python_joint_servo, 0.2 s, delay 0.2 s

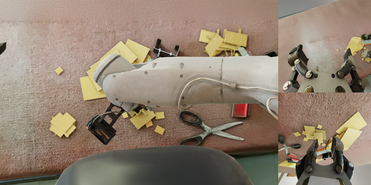R joints 14 -84 -24 -91 -23 -47 56, 347 33 56, 2 2 -100, 68 73 3, 45. L joints 79 -54 -112 -126 38 -6 -76, 459 344 262, 81 -21 -55, -27 -96 -2, 121. Camera 184 3 928, 21 -1 -98, -3 -100 0
right.servo_j([0.246, -1.463, -0.421, -1.592, -0.405, -0.819, 0.982])
right.gripper.move(0.045)
left.servo_j([1.373, -0.943, -1.955, -2.201, 0.660, -0.110, -1.324])
left.gripper.move(0.121)

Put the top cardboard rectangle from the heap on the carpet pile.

right.servo_j([0.265, -1.338, -0.435, -1.682, -0.440, -0.853, 0.961])
right.gripper.move(0.044)
